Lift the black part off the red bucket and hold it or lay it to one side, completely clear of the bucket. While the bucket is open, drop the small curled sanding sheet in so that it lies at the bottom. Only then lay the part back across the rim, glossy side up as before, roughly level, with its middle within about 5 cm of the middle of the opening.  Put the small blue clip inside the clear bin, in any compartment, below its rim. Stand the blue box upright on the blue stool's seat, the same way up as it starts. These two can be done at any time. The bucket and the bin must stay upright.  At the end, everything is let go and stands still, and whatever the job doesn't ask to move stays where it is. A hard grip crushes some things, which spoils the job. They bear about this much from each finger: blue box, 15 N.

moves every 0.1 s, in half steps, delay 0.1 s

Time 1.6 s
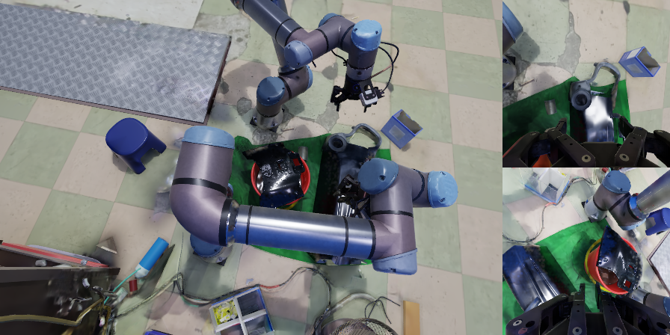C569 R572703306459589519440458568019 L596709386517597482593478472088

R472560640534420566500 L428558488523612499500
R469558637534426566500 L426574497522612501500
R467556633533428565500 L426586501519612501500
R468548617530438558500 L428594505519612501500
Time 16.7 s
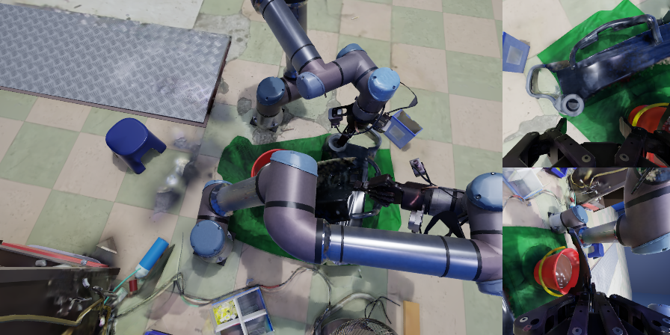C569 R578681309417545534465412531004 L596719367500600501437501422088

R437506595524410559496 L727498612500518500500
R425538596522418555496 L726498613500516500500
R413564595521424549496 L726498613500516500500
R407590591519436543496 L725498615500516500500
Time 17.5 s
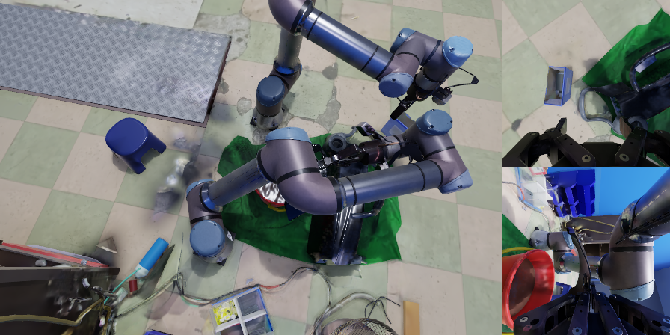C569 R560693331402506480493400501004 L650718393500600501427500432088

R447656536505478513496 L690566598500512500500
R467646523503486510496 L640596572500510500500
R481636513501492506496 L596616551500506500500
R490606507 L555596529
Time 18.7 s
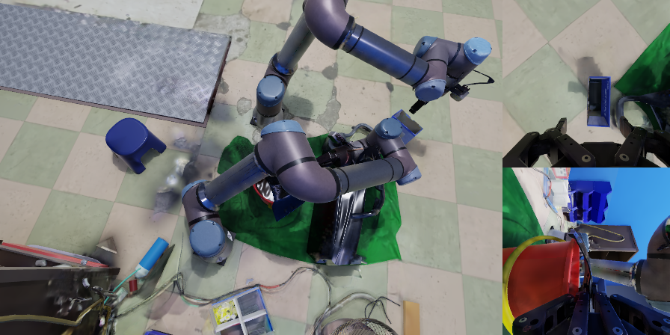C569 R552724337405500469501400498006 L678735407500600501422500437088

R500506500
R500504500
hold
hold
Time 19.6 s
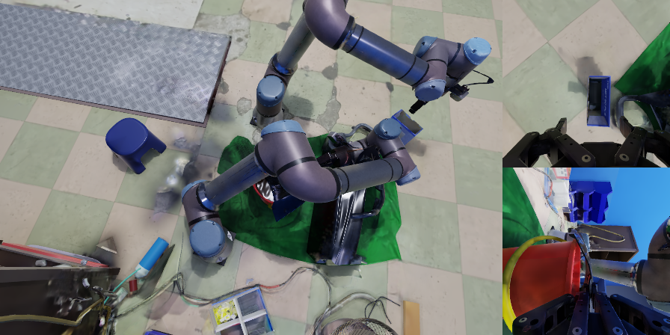C569 R552724337405500469501400498006 L678735407500600501423500437088

R500502500500500500515
R500502500500500500515
R532498510500500500511 L498504489500502500500
R564492521 L498510479500504500500
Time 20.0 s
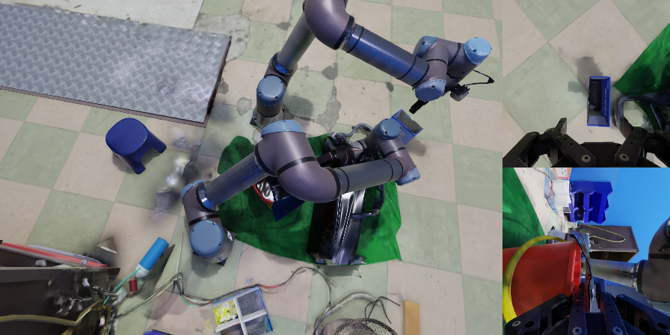C569 R552725337405500469501400498021 L678735407500600501423500437088

R587482481492504487500 L496514468498506499500
R598472437484508471500 L493520458500508500500
R577468378472514456500 L491524457500508500500
R552466333463518445500 L491524457499508502500
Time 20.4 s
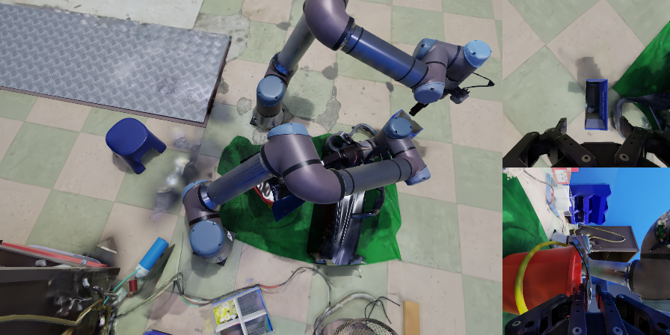C569 R561723335405504470496400500021 L678735404500600500421501438088

R506474308455522439500 L493520468499506502500
R465482297448526439500 L495516479
R433492293445528439500 L496510488
R413498294442530440500 L497508493
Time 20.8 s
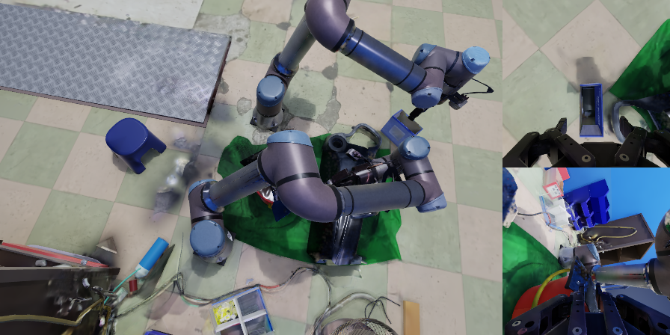C569 R564720313406522475473405518021 L677737400500600500420500440088

R400504295441532441500 L498506496
R393508297441532441500 L498506499
R384520303438534442500 L498506499
R377532310437536443500 L500504500
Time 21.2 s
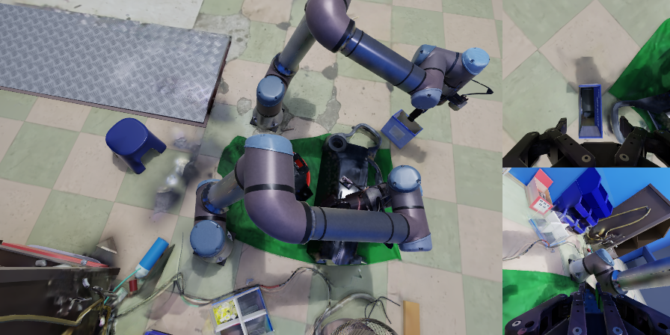C569 R553721288410539479456422544021 L677738399500600500419500441088

R368556326436538445500
R360576342434540448500
R352596359433542450500
R348612373432542454500
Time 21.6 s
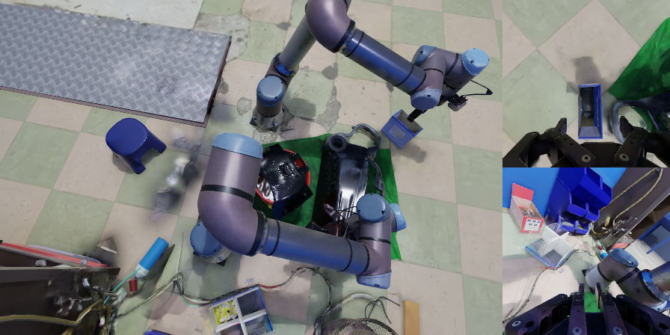C569 R538727267418554480449448569021 L677738399500600500419500441088

R350618387435542457500
R353618396436542459500
R370606413445536464500
R385594424451532468500
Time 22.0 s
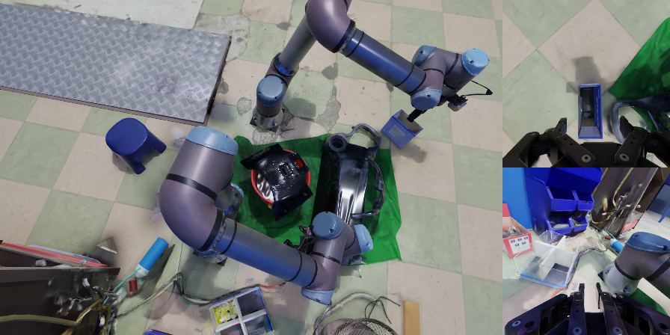C569 R521741252426563477456479587021 L677738399500600500419500441088

R419566448466524479500
R447542467478516487500
R471522482487508494500
R486510492493504495500
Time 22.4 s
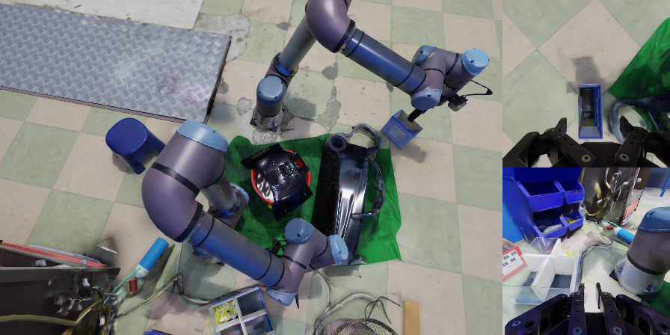C569 R510750245430566475464497593021 L677738399500600500419500441088

R493504495
hold
hold
hold
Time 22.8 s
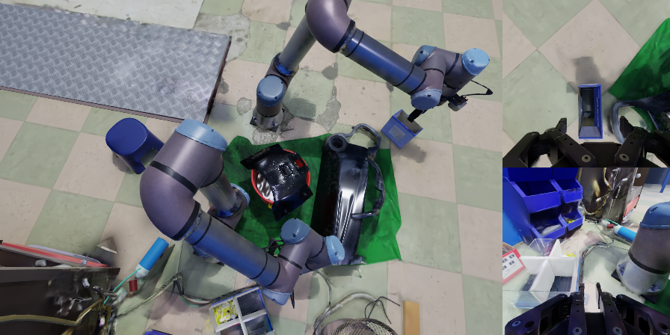C569 R508751244430567474465500594021 L677738399500600500419500441088

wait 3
R497524500 L500526500
R491548499 L501550498
R488574496 L501582498
R482592495 L501608498
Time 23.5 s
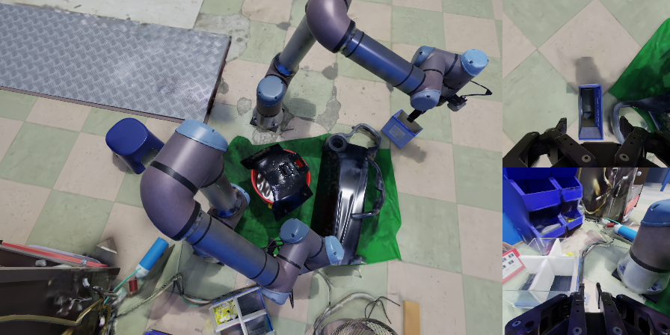C569 R508753244431567474465500594021 L677740399500600500419500441088

R478600489 L501612498
R475604487 L500608500
R473600486 L498592499
R473596483 L498576499
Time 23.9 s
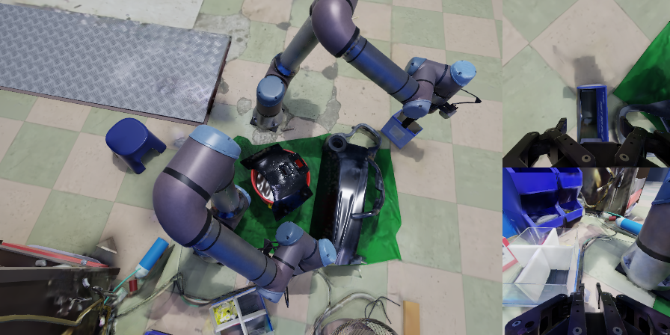C569 R506764243431567474465500594021 L677752399500600500419500441088

R476580485 L498552499
R479564488 L498534499
R486542492 L498520499
R491526496 L498512499
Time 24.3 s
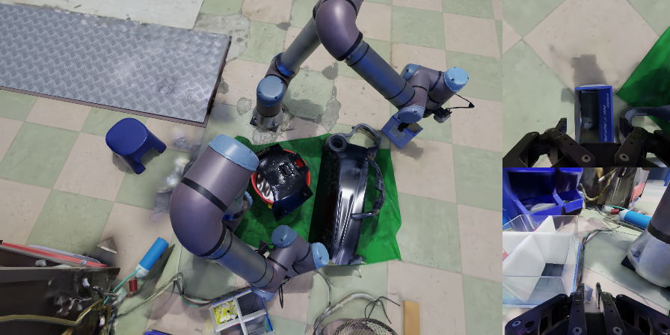C569 R503774241431567474465500594021 L677759399500600500419500441088

R494514498 L498508499
R497508500 L498506499
R498504499
hold
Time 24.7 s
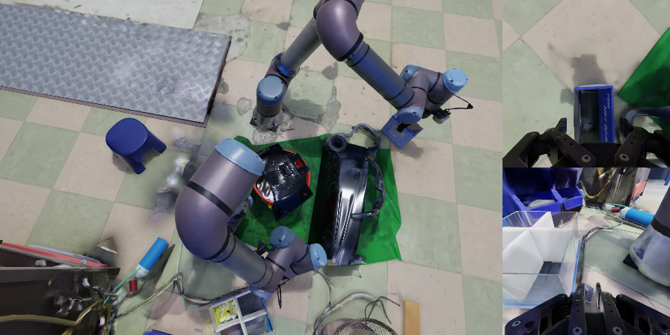C569 R502777240431567474465500594021 L677760399500600500419500441088

hold
hold
hold
hold
R500504500 L502498501500500500471
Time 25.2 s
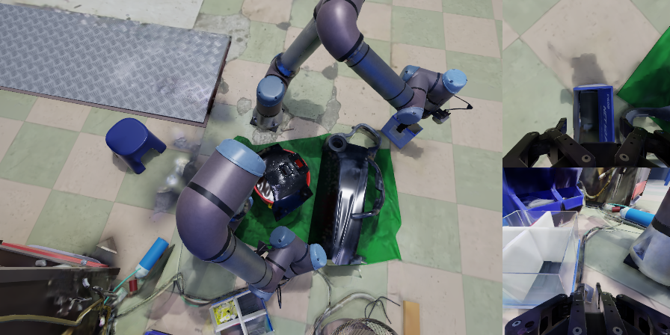C569 R502777240430567474465500594021 L677761399500600500419500441088

R498510499 L502498501500500500471
R498514499 L502498501500500500471
R500516500
R500514500 L502498501501500498483
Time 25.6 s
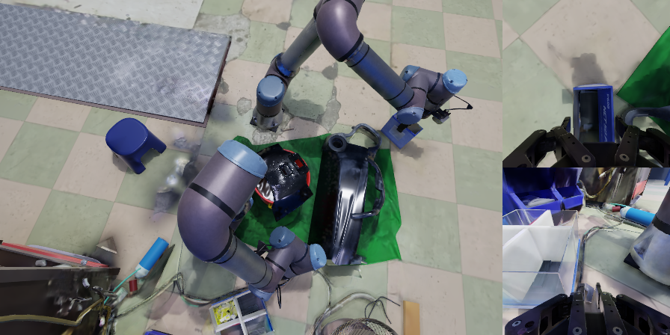C569 R502778240430567474465500594021 L677760399500600500419500441068

R500512500
R500508500
R500504500
hold
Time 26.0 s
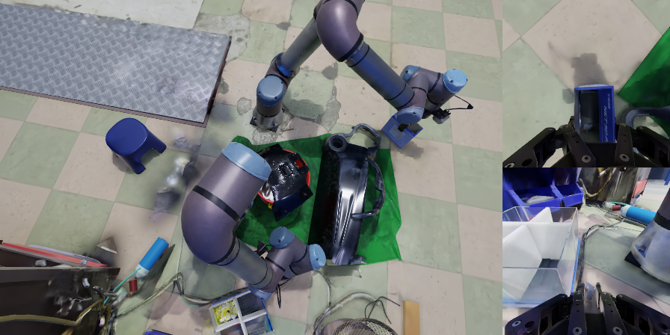C569 R502779240430567474465500594021 L677760399500600500419500441059

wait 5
R500500500 L500504500
R500502500 L500508500
L500512500
L500514500
L500514500
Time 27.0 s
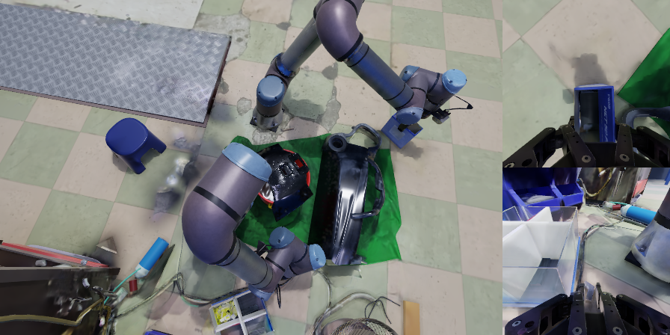C569 R502779240430567474465500594021 L677760399501600500419501441059

L498512499
L498510499
L498508499
L500506500
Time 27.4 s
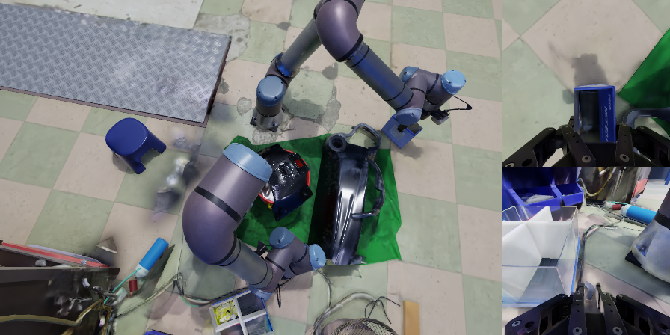C569 R502780240430567474465500594021 L677761399501600500419501441059

hold
hold
hold
hold
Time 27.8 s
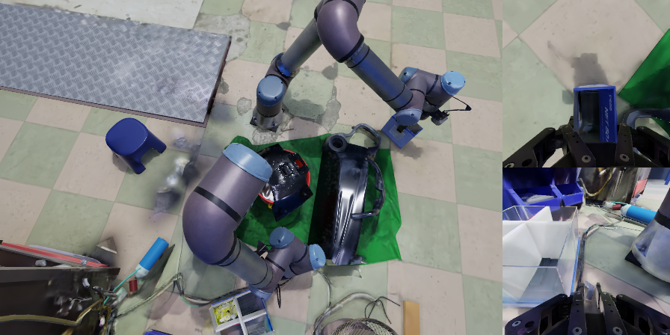C569 R502780240430567474465500594021 L677762399500600500419500441059

hold
hold
R500500500500500500479 L500500500
R500500500500500500479 L500504500
R500500500500500500479 L500506500
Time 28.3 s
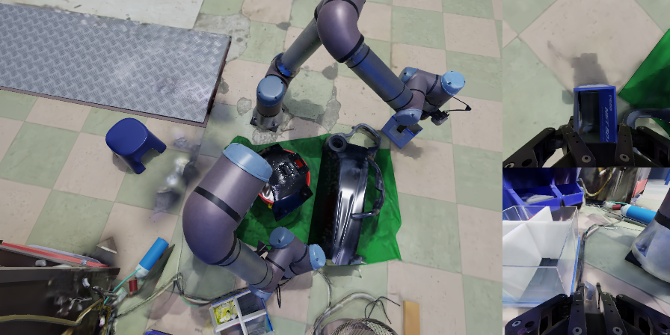C569 R502780240430567474465500594021 L677762399500600500419500441059

L500510500
R503486502500500500488 L499510502
R507472505500500500492 L499510502
R516428512500504497492 L499506502
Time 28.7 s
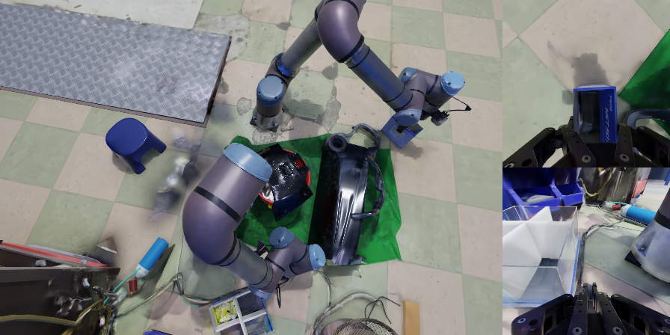C569 R502779240430567474465500594009 L677763399501600500419501441060

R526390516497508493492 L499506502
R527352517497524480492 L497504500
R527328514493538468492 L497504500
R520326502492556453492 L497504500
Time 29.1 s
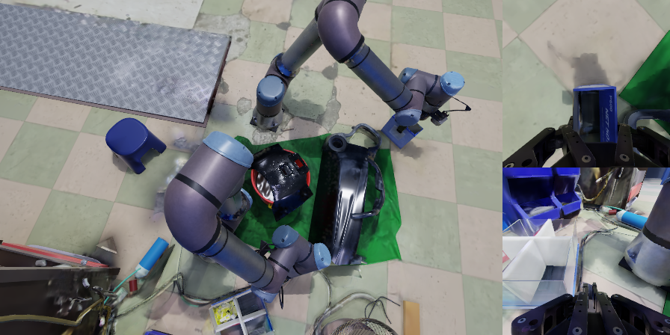C569 R505768242431569477469501595009 L677763399501600500419501441060

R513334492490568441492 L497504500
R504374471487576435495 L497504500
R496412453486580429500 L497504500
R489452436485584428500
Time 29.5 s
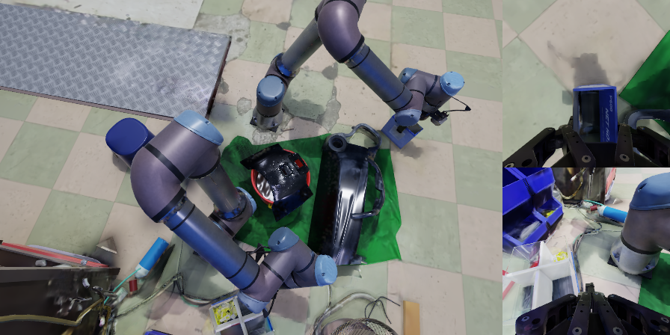C569 R506749241444582490496509600000 L677763399501600500419501441060

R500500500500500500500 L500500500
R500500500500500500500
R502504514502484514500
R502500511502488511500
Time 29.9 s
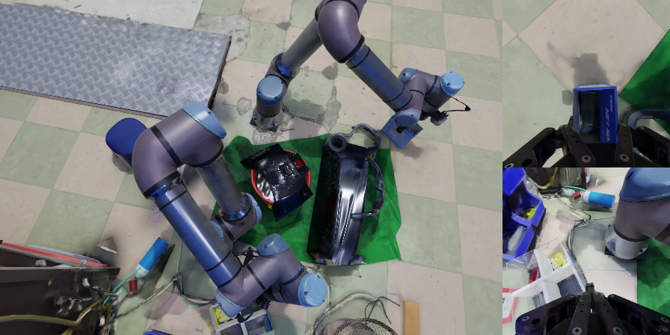C569 R506746238455589497514510598000 L677763399500600500419501441060

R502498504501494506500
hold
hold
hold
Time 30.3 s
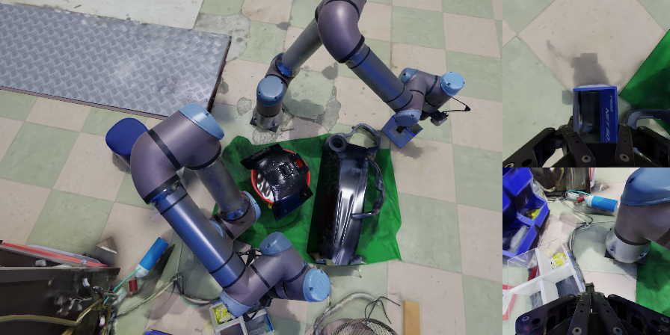C569 R506746239453588496510510599000 L677763399500600500419500441060

hold
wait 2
R500500500498500499540 L500502500
R500500500498500499540
R500500500498500499540
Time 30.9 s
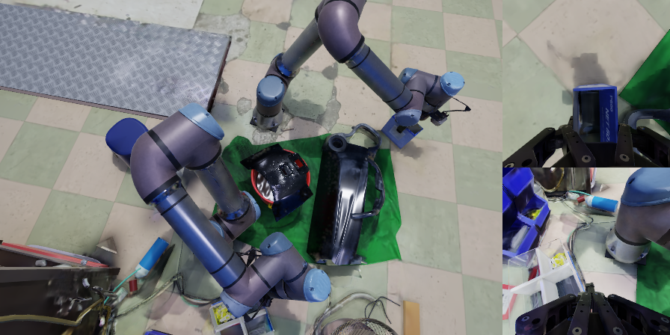C569 R506746238452588496510510599000 L677763399500600500419500441060

R500500500500500500540 L500504500
R499500502500500500540 L500484500
R500500500500500500526 L499464502
R500500500500500500511 L497444500
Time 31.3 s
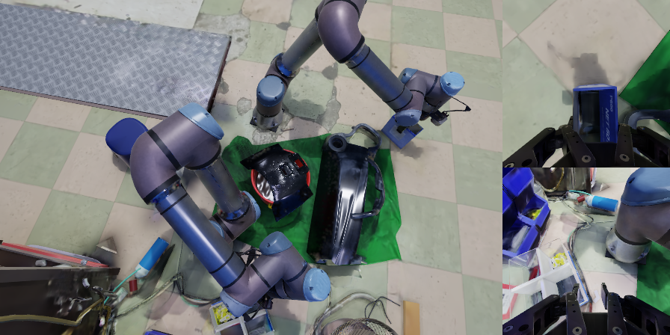C569 R506746238453588495510511599040 L677763399500600500419500441060

R500500500500500500510 L500424500
L500436500
L500454500
L500470500
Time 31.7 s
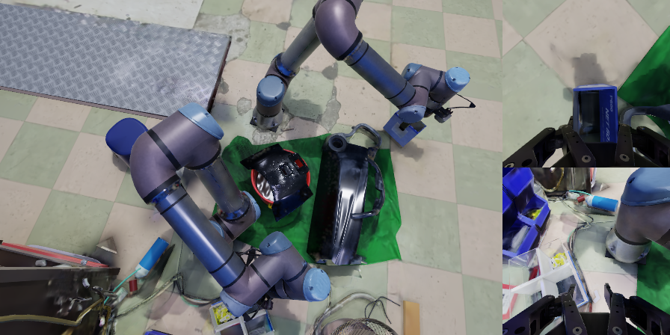C569 R506746238453588495510511599050 L677757399500600500419500441060

L500482500
L501488498
L501492498
L501494498
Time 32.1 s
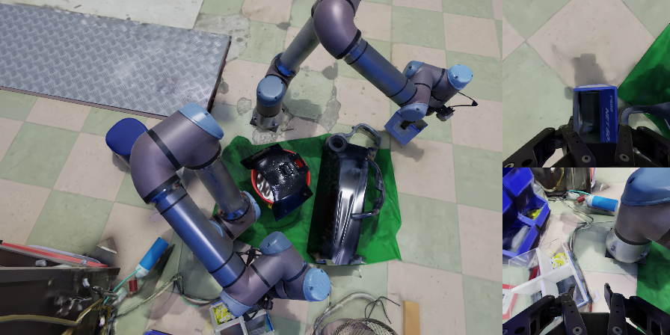C569 R506746238453588495510511599050 L677755399500600500419500441060

L500496500
hold
hold
hold
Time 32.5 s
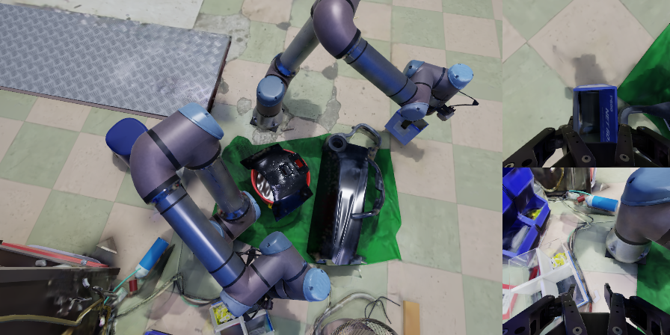C569 R506746238453588495510511599050 L677754399500600500419500441060

hold
hold
R501506508503486510471 L500462500
R504512515506472519471 L500420500
R504518522508458530471 L485366497
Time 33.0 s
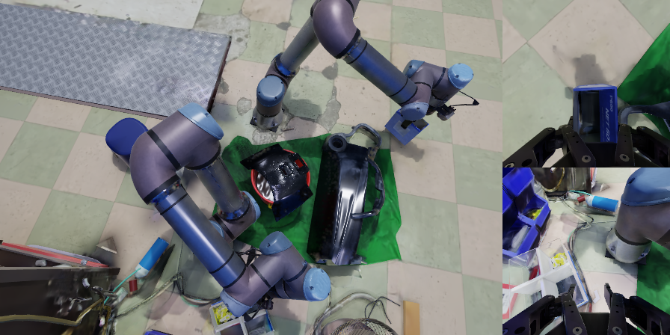C569 R506746239452588495508510599050 L677753399500600500419500441060

R506522526511448537490 L469324492500502500500
R506530529511444540481 L423318480500508500500
R508538530512440542495 L382326470500512500500
R505562521509452533500 L340356460500516500500
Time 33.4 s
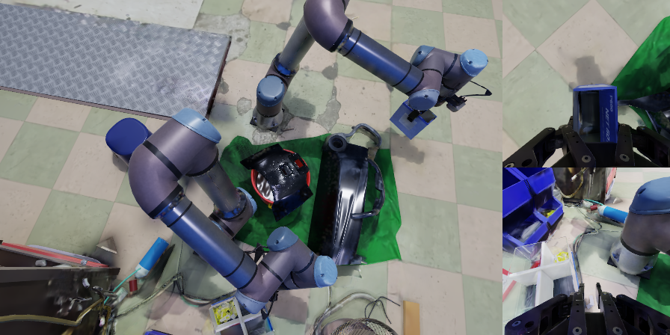C569 R507749242442580488488506599021 L673735398500600500419500442060

R501586513507464525500 L310384454500518500500
R493606503504478515500 L288406450500518500500
R489618495503488510500 L279420449500520500500
R483620490502494504500 L274426448500520500500
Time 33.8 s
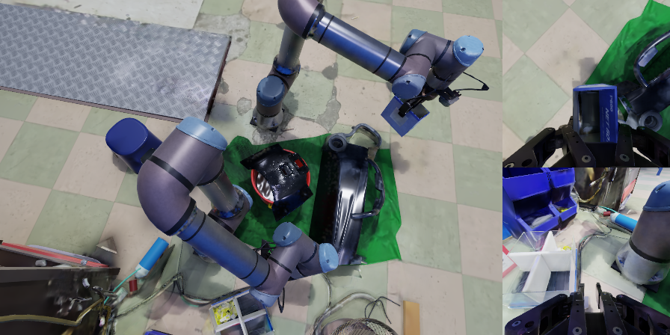C569 R507758243436574480471501596021 L652718392500600500415500448060

R476618485 L273430447500520500500
R476598485 L273432447500520500500
R478580487 L273434447500520500500
R484554491 L273434447500520500500
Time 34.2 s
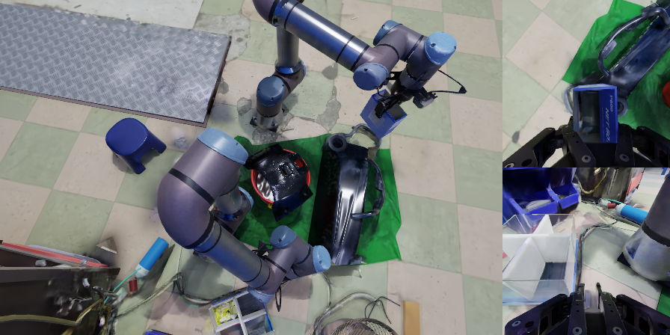C569 R505772242435573479469500595021 L625709385501600500411501455060

R489534495 L272434449500522500500
R494518498 L272434449500522500500
R496510499 L273436447500522500500
R497504500 L272440444500526500500
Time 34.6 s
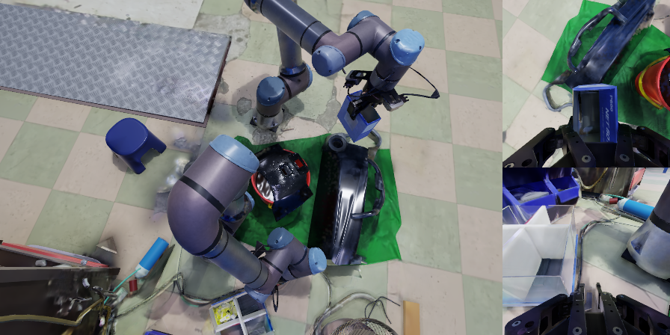C569 R504777241435573479469500595021 L597701378501600500407501463060

L273446440502530501500
L273454433502534501500
L274460428502540501500
L272466424500544500500
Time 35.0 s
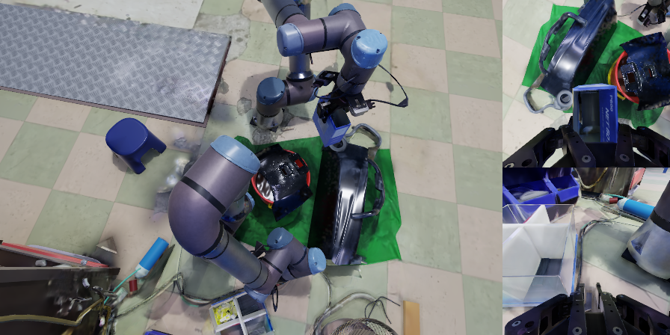C569 R504777241435573479469500595021 L570694370501600500403501475060

L273470423500546500500
L268478436500548500500
L263482450500550500500
L260492482500550500500
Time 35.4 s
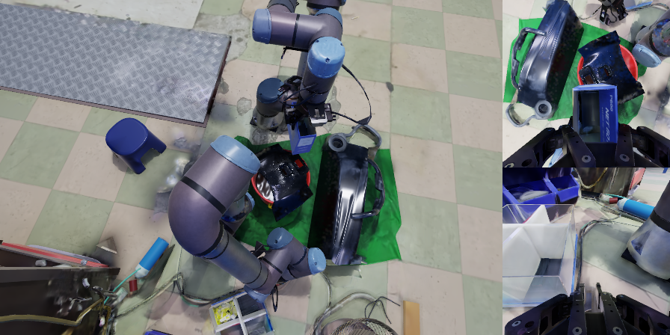C569 R504777241435573479469500595021 L543691361500600500400500494060

L259500508501550498500
L260508534501550498500
L262514552501550498500
L264520561500546500500
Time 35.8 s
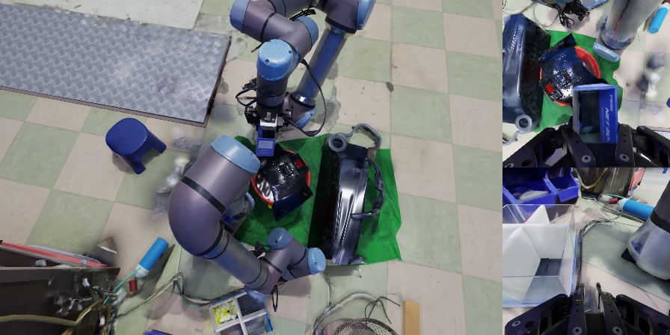C569 R504777241435573479469499595021 L514690359501600500401501515060

L264524563500544500500
L262530560500540500500
L261534557500534500500
L261536551501530498500
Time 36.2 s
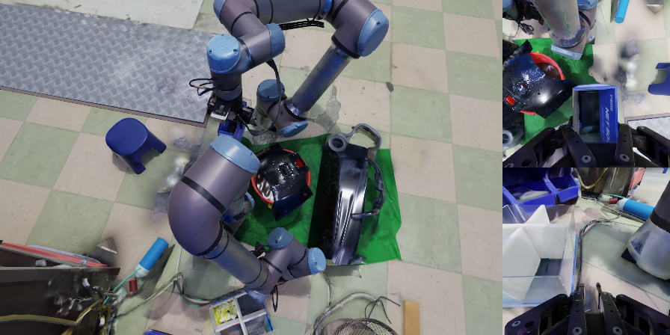C569 R504777241435573479469500595021 L485692366500600499406500533060

L260538546500526500500
L259540543500524500500
L259542540500522500500
L259542540500522500500
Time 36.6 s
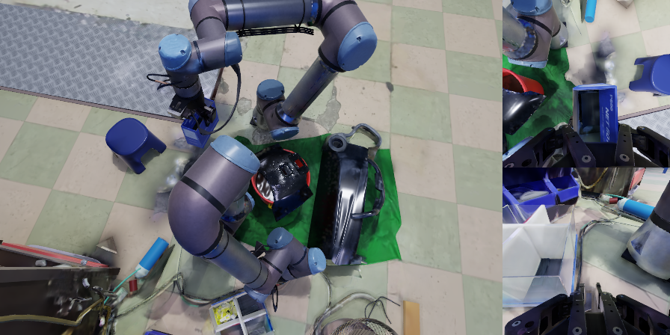C569 R504777241435573479469500595021 L457697371500600500410501544060

L258542537500522500500
L258542537500522500500
L258544537500522500500
L258544537500520500500
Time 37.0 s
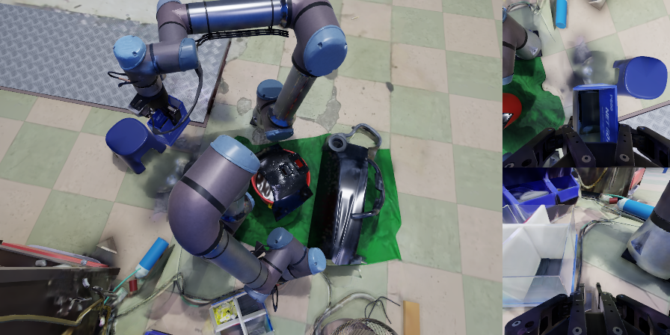C569 R504777241435573479469500595021 L428701376500600500414501552060

L258544537500520500500
L259550536500520500500
L262556535500520500500
L300584530501518498500
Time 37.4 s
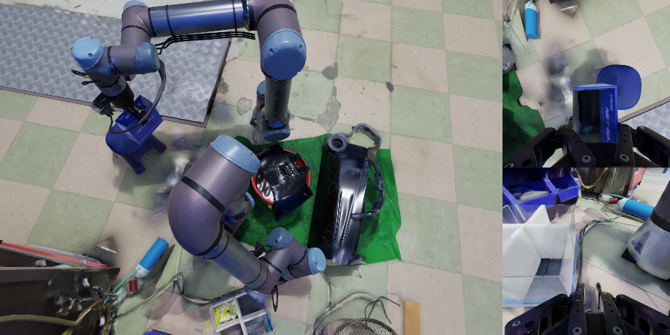C569 R504777241435573479469500595021 L399706380500600499419500559060

L335610525501516498500
L390616518501510498500
L430616512500506500500
L464594506
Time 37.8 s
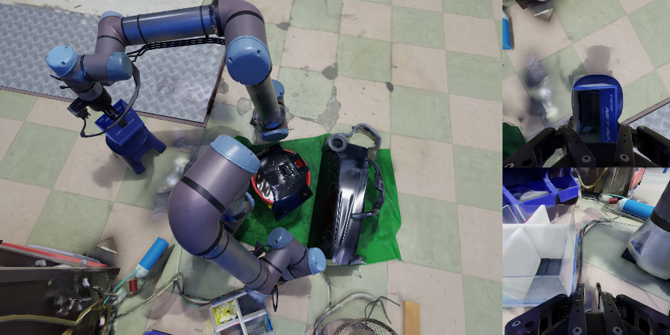C569 R504777241435573479469500595021 L378717383500600500423501564060

L483578503
L492552501
L497534500
L497520500
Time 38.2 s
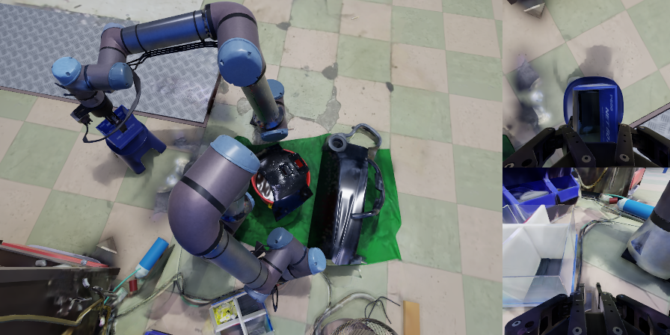C569 R504777241435573479469500595021 L375726384500600500424500565060

L500512500
L500508500
L500506500
L500506500
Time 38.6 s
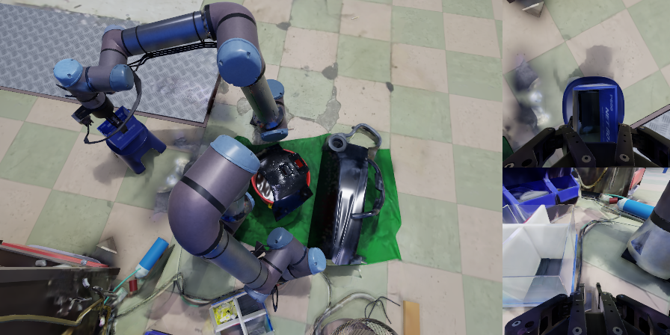C569 R504777241435573479469500595021 L375728384500600500424500565060

L500504500
R500504500 L500504500501500498529
R500510500 L500502500501500498529
R500514500 L500494500501500498529
R500516500 L500484500501500498528
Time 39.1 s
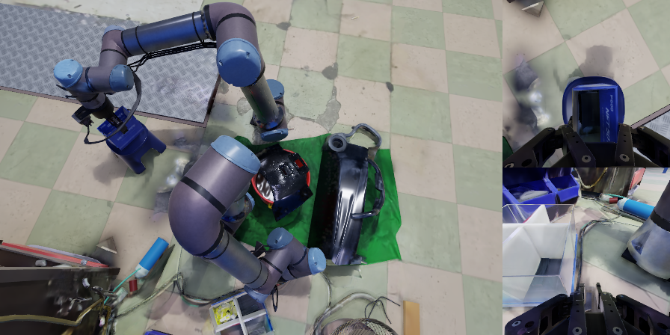C569 R504778241435573479469500595021 L375728384500600500424501565065

R500514500 L500450500500500500517
R500512500 L500422500
R500508500 L500386500
R500504500 L500356500
